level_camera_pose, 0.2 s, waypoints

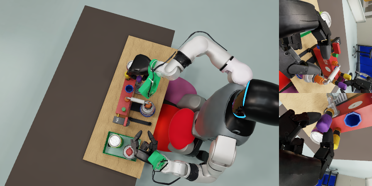R -4 920 313, 0 100 1, -99 0 11, 23, tips 4 70 132, 2 103 125, -42 41 60. L 19 896 71, 4 8 100, 100 0 -4, 21, tips 5 -71 129, 1 -100 124, -42 -41 59. Camera 1110, 0 97 26, 100 0 0
R499730328500600501401500511023t500500500i500500500m500500500 L505724268504508600600500496021t500500500i500500500m500500500

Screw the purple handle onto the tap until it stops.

R499730328500600500403500526000 L505724268504508600600500496026i500501500
